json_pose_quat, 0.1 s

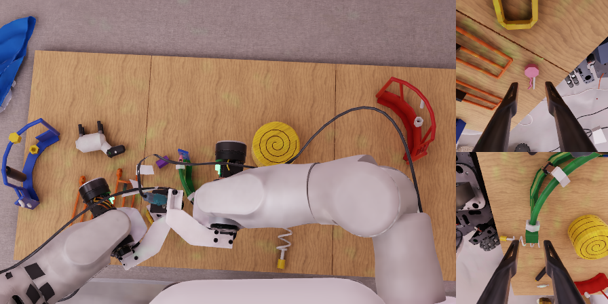R 218 29 146, -1 0 -100, 99 -11 -1, 25. L 189 183 54, -4 6 -100, -89 -46 1, 28. Camera 141 26 1058, 18 0 -98, -3 -100 0
{"right": {"position": [0.218, 0.029, 0.146], "rotation": [0.004, -0.744, -0.668, 0.002], "gripper": 0.025}, "left": {"position": [0.189, 0.183, 0.054], "rotation": [0.016, -0.854, 0.519, 0.032], "gripper": 0.028}}

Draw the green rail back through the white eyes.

{"right": {"position": [0.217, 0.029, 0.142], "rotation": [0.004, -0.744, -0.668, 0.003], "gripper": 0.026}}
